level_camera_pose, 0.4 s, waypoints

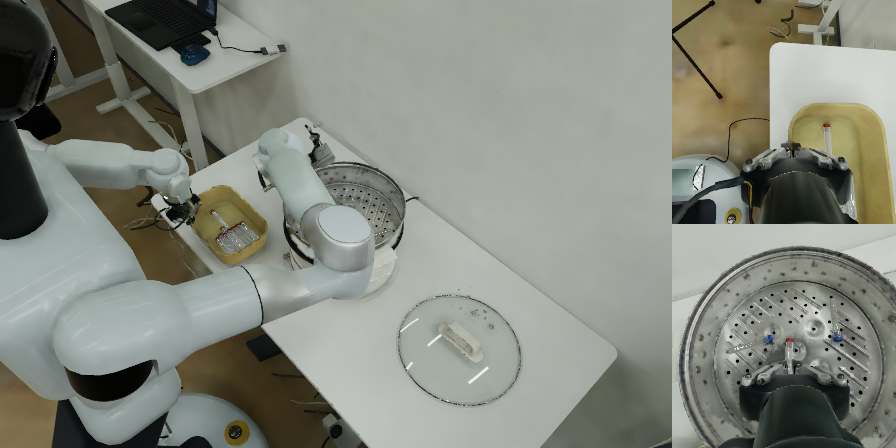R -10 999 870, 36 91 20, 37 6 -93, 10. L -403 1106 948, -6 96 29, 75 -15 64, 4. Camera 1153, 0 76 65, 100 0 0
R497750468536591520537506407010 L399776487494596529575485564004

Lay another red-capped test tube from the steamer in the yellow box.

R493739467531592525547508412000 L399776487494596529575486564000
